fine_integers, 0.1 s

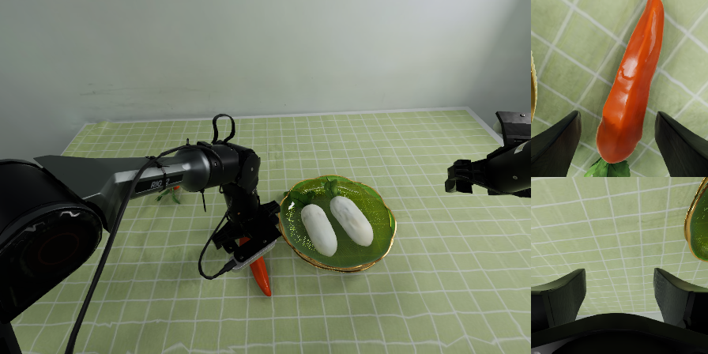R 323 -343 168, 48 -7 -88, 14 99 0, 63. L 296 60 34, -4 -4 -100, -56 83 -2, 65. Camera -2 16 535, 70 2 -71, -1 -100 -4
32278,-34250,16826,1905,26331,-539,6345,29584,6024,3419,9124,-29541,492,6458

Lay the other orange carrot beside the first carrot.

32278,-34256,16826,1929,26331,-538,6376,29283,6034,2132,9062,-29479,403,6518
